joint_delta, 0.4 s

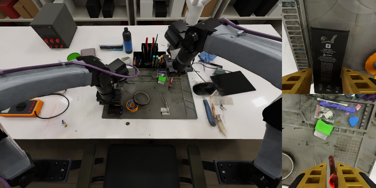R joints 34 125 114 -68 1 25, 391 -140 102, 16 9 -98, 16 -99 -7, 9. L joints -43 118 88 -61 0 -43, 276 141 34, -2 2 -100, 0 -100 -2, 36. Camera 61 -3 542, 46 2 -89, 1 -100 -1

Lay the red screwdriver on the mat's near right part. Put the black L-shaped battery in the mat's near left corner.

R502528503418464505491 L499505496521495499487
